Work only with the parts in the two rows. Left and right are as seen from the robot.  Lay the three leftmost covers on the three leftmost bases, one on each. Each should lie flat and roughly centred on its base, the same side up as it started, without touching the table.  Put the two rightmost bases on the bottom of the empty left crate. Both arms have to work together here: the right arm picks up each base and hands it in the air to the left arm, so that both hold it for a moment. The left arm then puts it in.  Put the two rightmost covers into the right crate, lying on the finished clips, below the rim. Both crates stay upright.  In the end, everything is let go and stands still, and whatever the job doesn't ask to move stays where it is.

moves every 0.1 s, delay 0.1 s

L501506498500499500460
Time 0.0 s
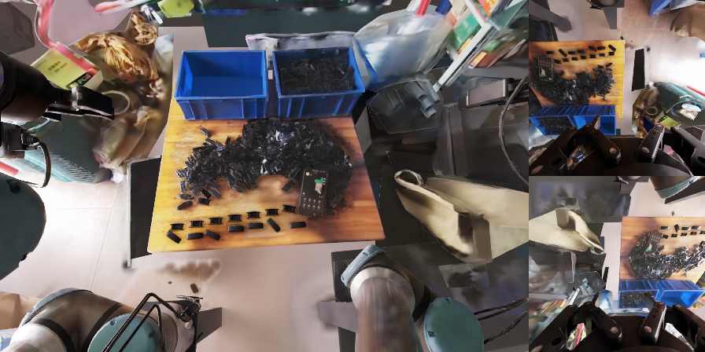C563 R605586335497587549400500494088 L422588326499588547400501496087

L502512496499498499460
L504530489497494499460
L507545484496491498490
L510565476493484496460
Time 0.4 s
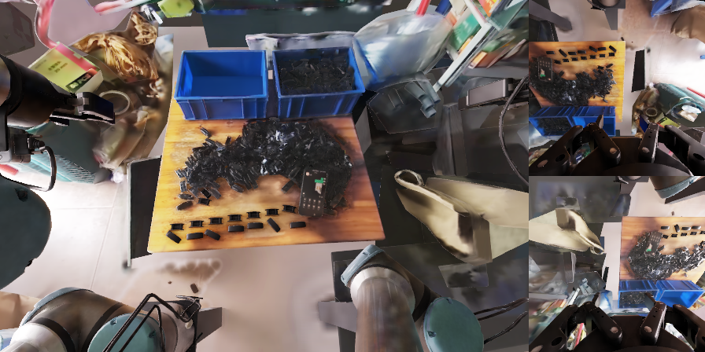C563 R605586335497587549400500494088 L422591325498589546400501494069

L512581470491479494468
L514593465488473493482
L514600462486469492482
L515604460484465491491
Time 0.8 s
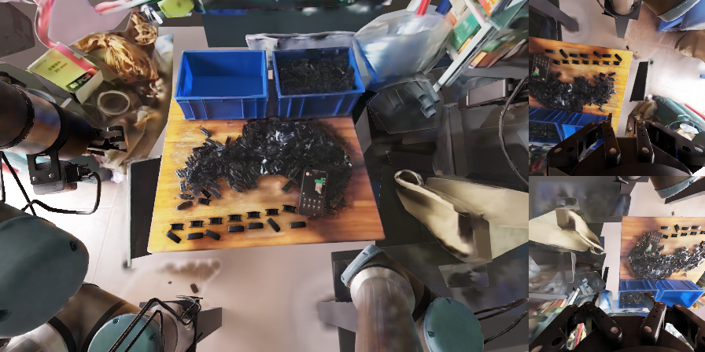C563 R605586335497587549400500494088 L425609319495592539403505478035

L515606459483463491500
L515607458482462491500
L516607458482462490500
L516606459483463491500
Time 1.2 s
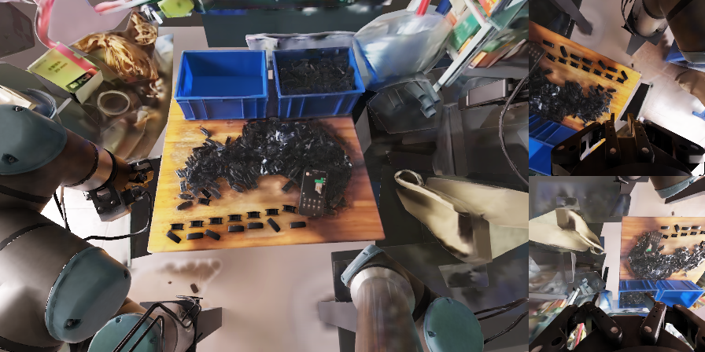C563 R605586335497587549400500494088 L429634309493597524414507449030

L516606459483464491500
L515599462485468492500
L514593464487472493500
L511579470490478495500
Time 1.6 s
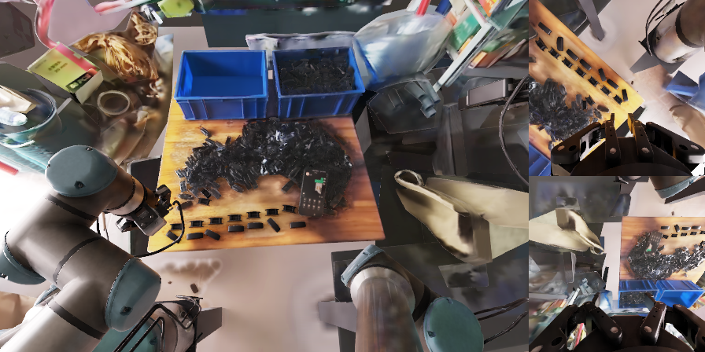C563 R605586335497587549400500494088 L433659300496599509433504426030

L510568474492483496500
L507551481494488497500
L505538486496492498500
L503524491498495499500
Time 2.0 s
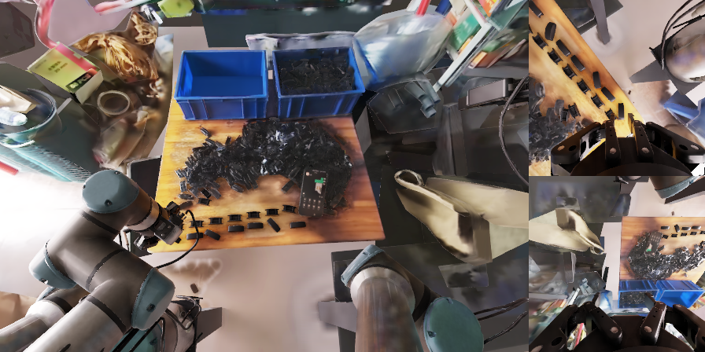C563 R605586335497587549400500494088 L436676294499600502446501416030

L502515495
L501508497
L501504499
L500502499
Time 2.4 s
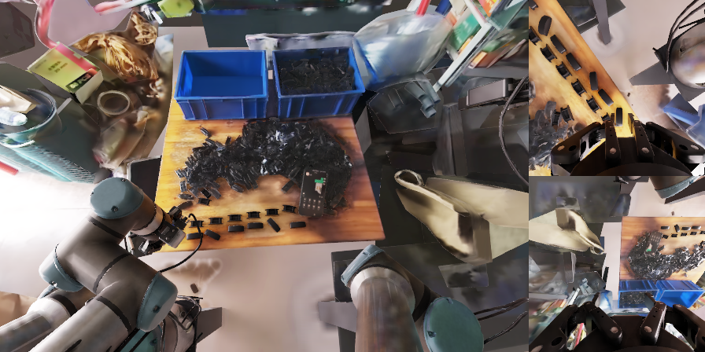C563 R605586335497587549400500494088 L436680292500600500448500414030

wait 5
L500504501
L499508502
L498514503
L497518504
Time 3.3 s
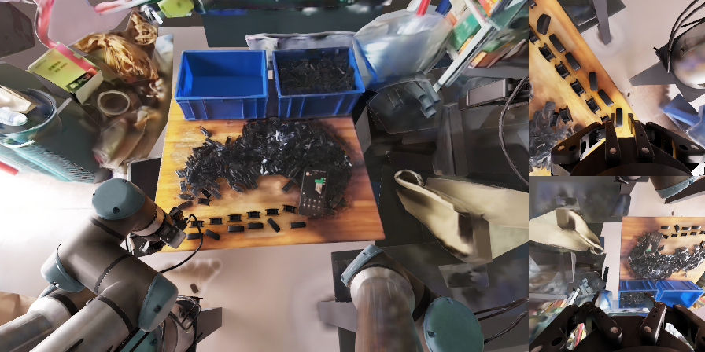C563 R605586335497587549400500494088 L436682292500600500449500414030

L496521503
L497522503
L497520502
L498518501
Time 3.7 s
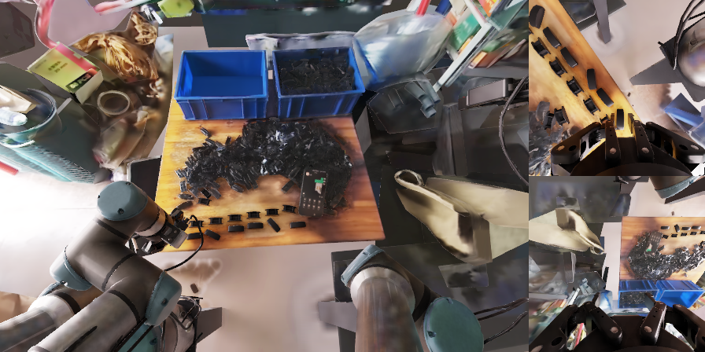C563 R605586335497587549400500494088 L436686293500600500449500414030

L499515500
L499512500
L500508500
L500505500
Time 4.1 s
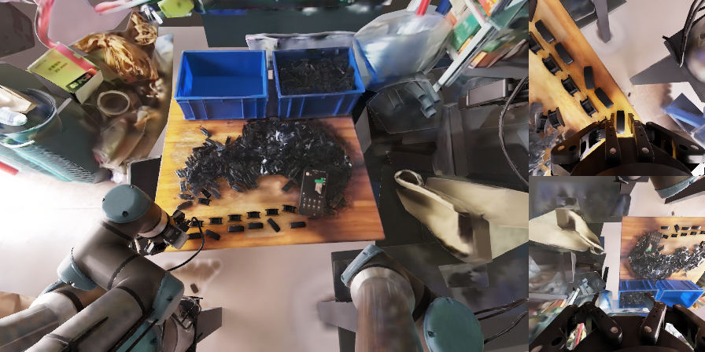C563 R605586335497587549400500494088 L435690293500600500449500414030

L500503500499500500470
L500502500499500500470
L500501500499500500470
hold
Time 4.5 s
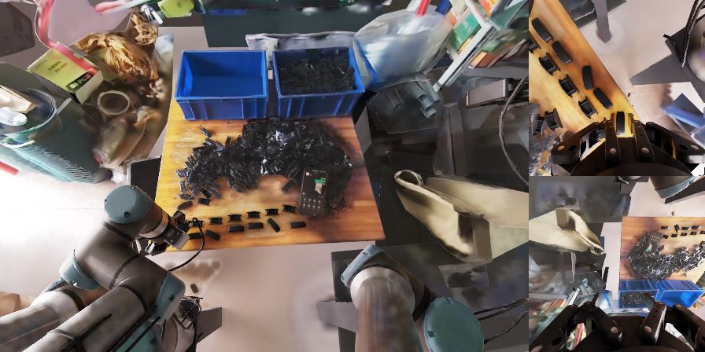C563 R605586335497587549400500494088 L435691293500600500449500414024

L500496501500500499481
L500494501501500499482
L500487501501500500482
L500482500
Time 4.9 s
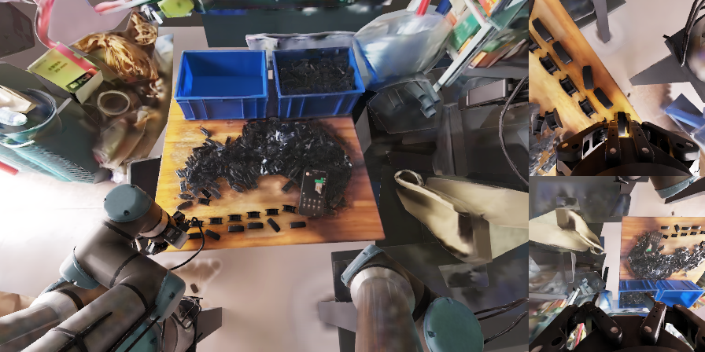C563 R605586335497587549400500494088 L435691293500600499449500414018

L500481500
L500482500
L500487500
L500492500
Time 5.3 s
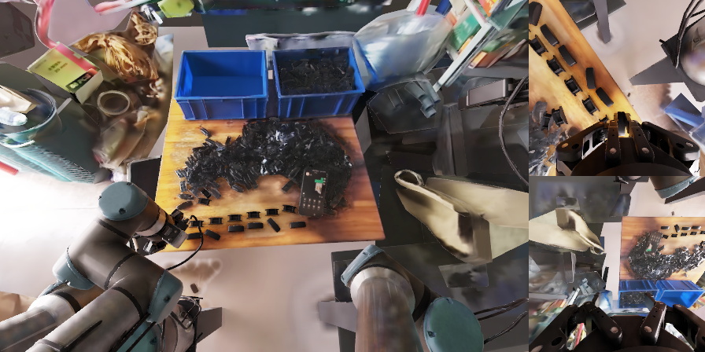C563 R605586335497587549400500494088 L435687293500600500449500414018

L500495500
L500497500
hold
hold
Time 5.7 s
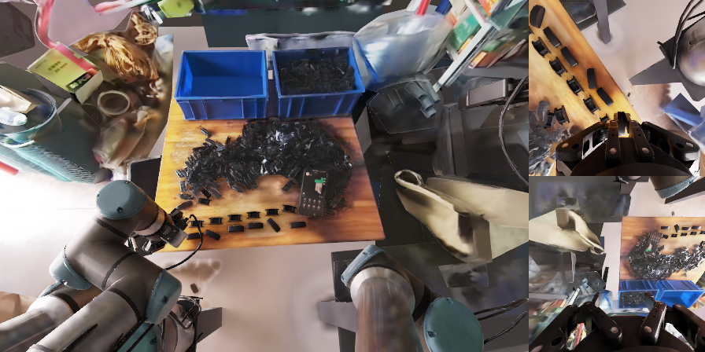C563 R605586335497587549400500494088 L435685293500600500449500414018

hold
hold
hold
hold
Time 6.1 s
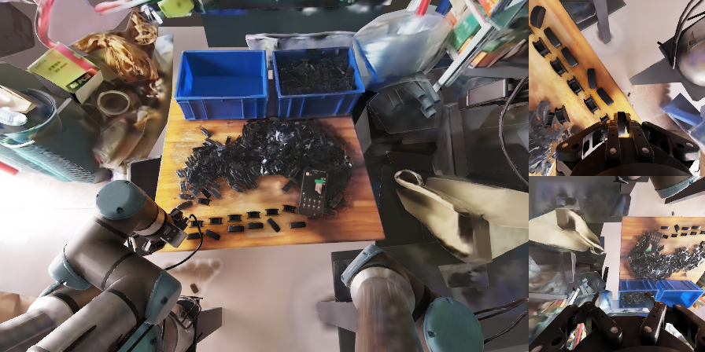C563 R605586335497587549400500494088 L435685293500600500449500414018

hold
L501501505499493500490
L502500510499486499490
L503500517500472499490
L504500522500459499490
L505500525500453500490
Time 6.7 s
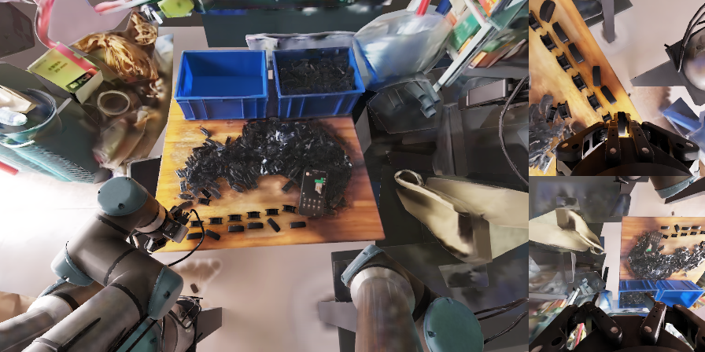C563 R605586335497587549400500494088 L436685295500600500458500409018

L506501527500450500490
L505505521500461500490
L503509516500473500490
L502510510500484500490
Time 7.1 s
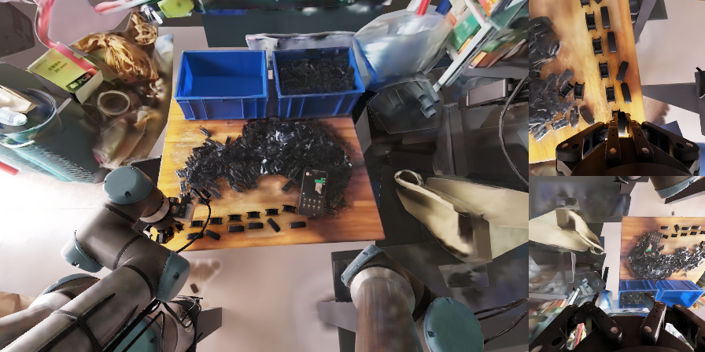C563 R605586335497587549400500494088 L437685301500600500495500400018

L501510505500492500490
L500507503500496500514
L500505501500498500512
L499503500500499500512
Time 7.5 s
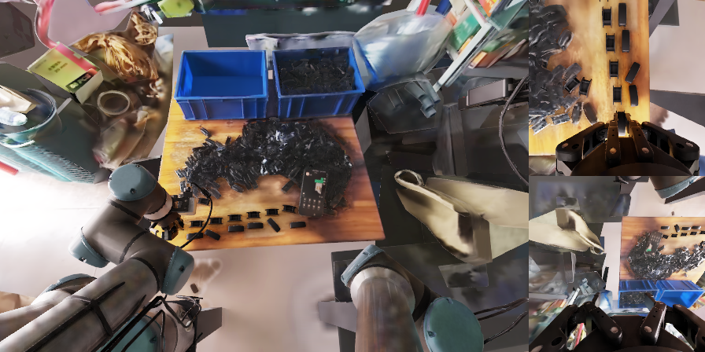C563 R605586335497587549400500494088 L438687303500600500504500400018

L499502500500499500512
L499502499500500500510
hold
hold
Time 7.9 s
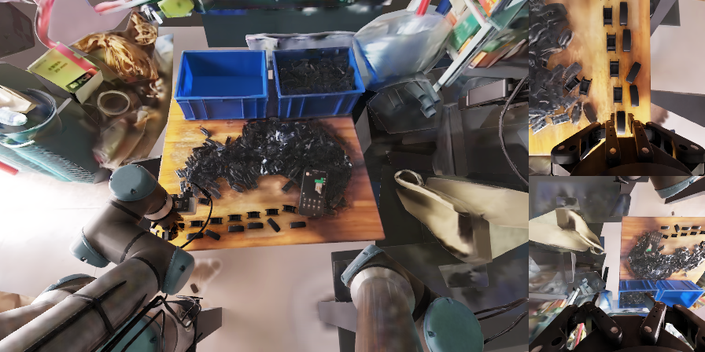C563 R605586335497587549400500494088 L438688303500600500505500400030

hold
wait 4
L500495501
L500491501
L502488499
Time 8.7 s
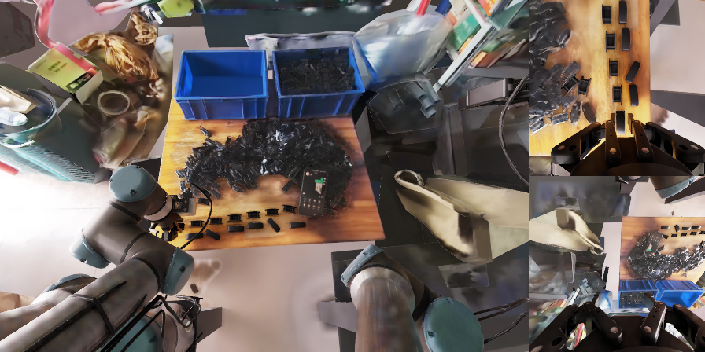C563 R605586335497587549400500494088 L437688303500600500505500400030

L504486499500498500500
L515489492500496500500
L524493487500494500500
L531496483500493500500
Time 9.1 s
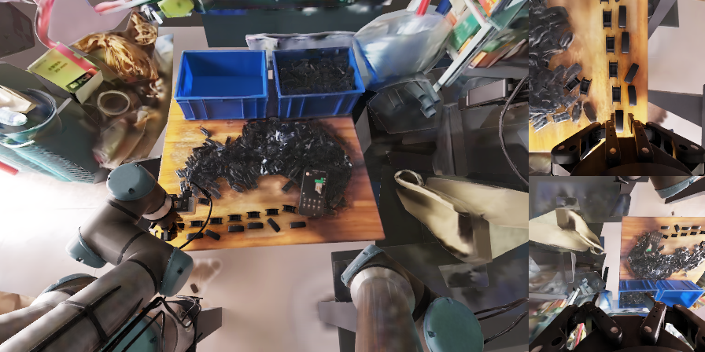C563 R605586335497587549400500494088 L438685302500600500506500400030

L535499479500492500500
L530500482500494500500
L525500485500495500500
L516500490
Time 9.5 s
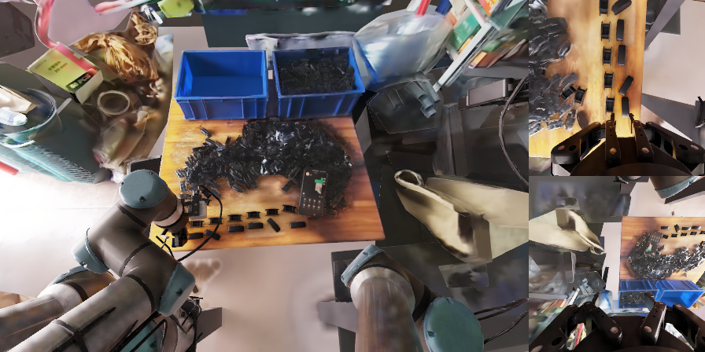C563 R605586335497587549400500494088 L446685298500600500512500401030

L510500494
L505500496
L503500498
hold
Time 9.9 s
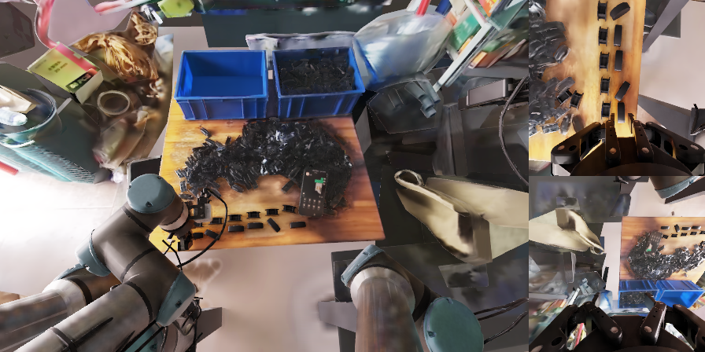C563 R605586335497587549400500494088 L449685296500600500514500401030

hold
hold
hold
hold
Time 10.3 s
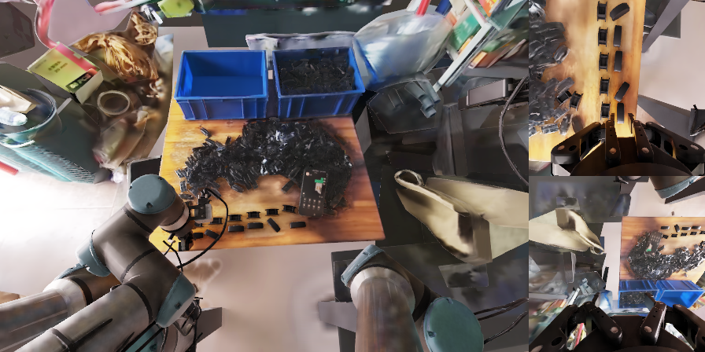C563 R605586335497587549400500494088 L449685296500600500514500401030

L500506500
L500511500
L500516500
L500518500
L500517500
L500516500
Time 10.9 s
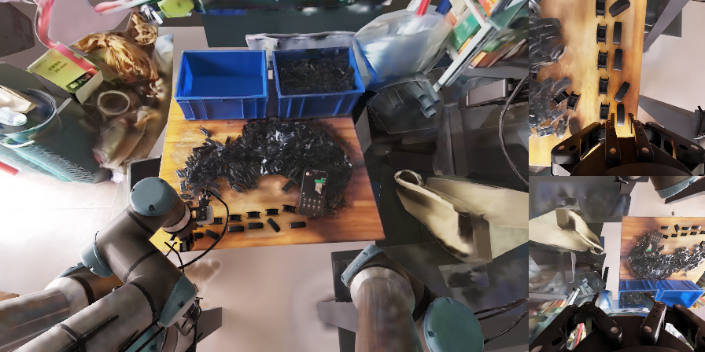C563 R605586335497587549400500494088 L449688296500600500514500401030

L500511501
L500507501
L500504501500499500470
L500503500500499500470
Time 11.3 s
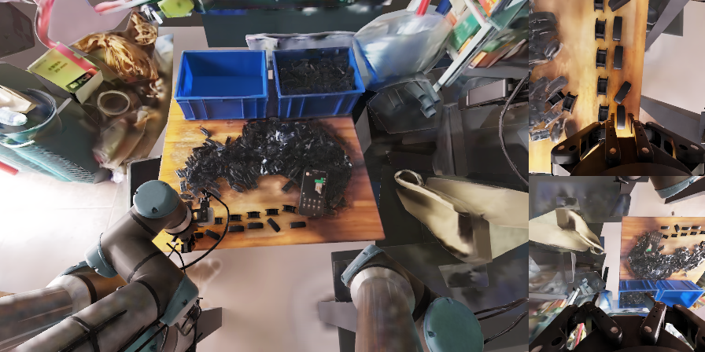C563 R605586335497587549400500494088 L449691296500600500514500401030

L500501500500499500470
hold
L500498500500500500481
L500495500500500500482
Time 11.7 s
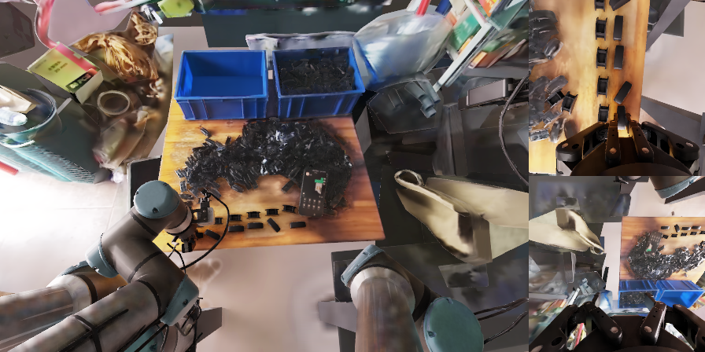C563 R605586335497587549400500494088 L449691296500600500515500401018

L500488500500500500482
L500482501
L500481501
L500482501
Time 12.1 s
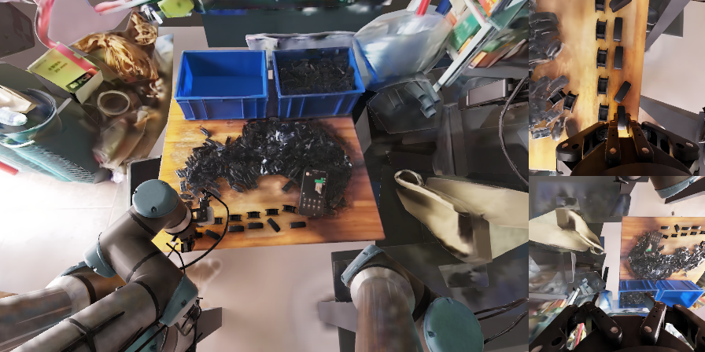C563 R605586335497587549400500494088 L449689296500600500515500401018

L500487501
L500491501
L500494501
L500496500
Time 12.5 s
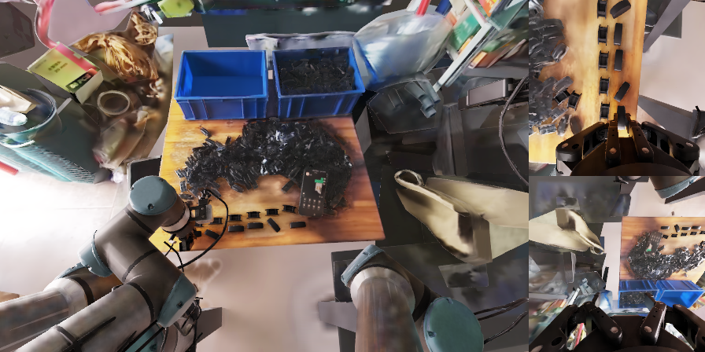C563 R605586335497587549400500494088 L449686296500600500515500401018

L500497500
L500498500
hold
hold
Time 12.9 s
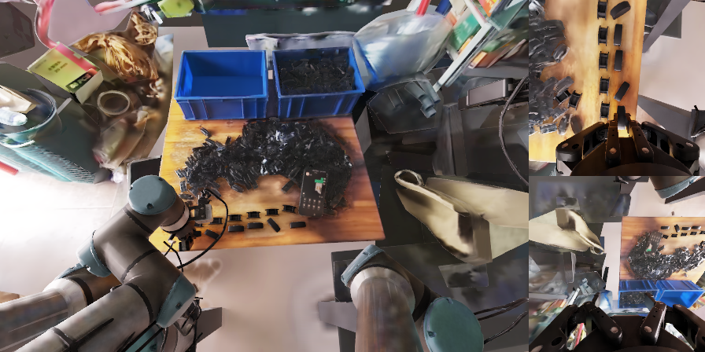C563 R605586335497587549400500494088 L449685296500600500515500401018

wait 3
L500500507500502500490
L500500513500504500490
L500500524500507500490
L500500532500510500490
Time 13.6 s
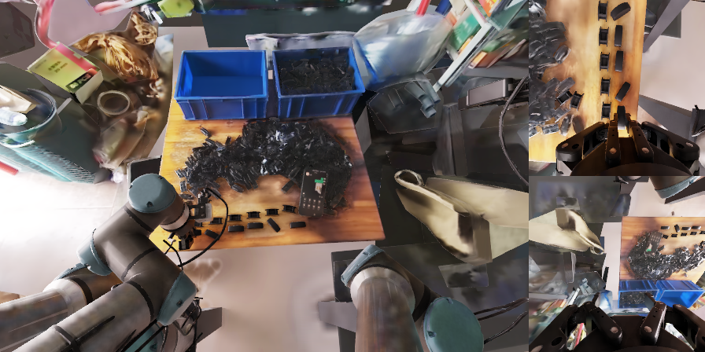C563 R605586335497587549400500494088 L449685297500600500514500401018

L500504529500509500490
L500508524500507500490
L500510516500505500490
L500511509
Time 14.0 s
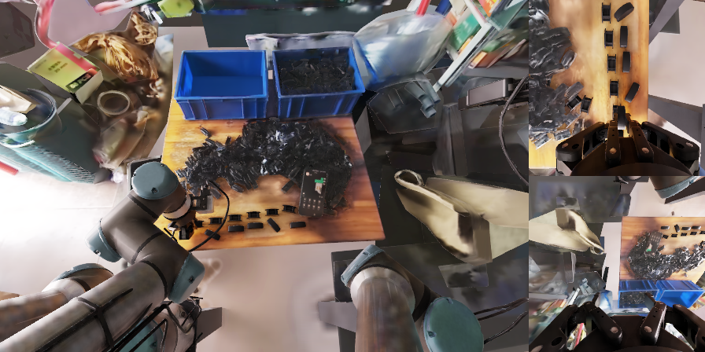C563 R605586335497587549400500494088 L449685304500600500506500400018

L500508505500501500514
L500506502500500500512
L500504501500500500512
L499502500500500500512
